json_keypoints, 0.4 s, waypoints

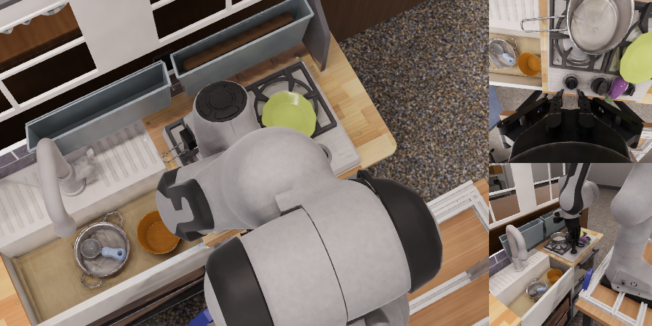R 264 -32 58, -14 0 -99, 11 -99 -1, 27. Camera -61 124 1433, 26 -13 -96, -46 -89 0
{"arm": {"points": [280.5, -31.9, 177.2, 261.2, -8.5, 58.7, 266.5, -55.6, 58.0]}}

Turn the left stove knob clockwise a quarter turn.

{"arm": {"points": [287.3, -33.5, 155.0, 268.7, -10.3, 36.3, 274.9, -57.0, 35.6]}}
